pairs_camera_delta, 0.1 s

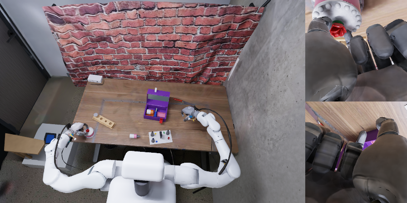R 257 135 1439, -2 55 83, 14 83 -55, 26, tips -60 -146 233, -56 -179 233, -28 -144 134, -8 -148 132, 10 -153 129. L -557 252 1486, 23 50 84, -22 -81 54, 27, tips -67 148 218, -67 184 219, -32 146 135, -10 144 129, 6 152 117. Camera 1440, 2 -56 -83

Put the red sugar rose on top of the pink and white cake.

R: grip=+3 thumb thumb_x=+0 thumb_y=-1 thumb_z=+0 index index_x=+0 index_y=+1 index_z=+0 | L: position x=+0 y=+3 z=+3 rotation rx=+0.0 ry=+0.1 rz=+0.0 grip=-1 thumb thumb_x=+0 thumb_y=+0 thumb_z=+0 index index_x=+0 index_y=+0 index_z=+0 middle middle_x=+0 middle_y=+0 middle_z=+0 ring ring_x=+0 ring_y=+0 ring_z=+0
